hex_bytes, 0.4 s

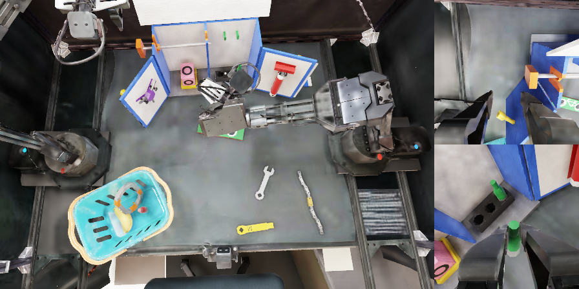R 46 668 352, 33 57 75, 79 27 -56, 9. L -271 521 446, 1 100 0, 100 -1 9, 32. Camera 814, -1 97 25, 100 1 0

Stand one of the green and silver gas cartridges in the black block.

87D6E09C29168EF4D8FFF8008008008008008007E5
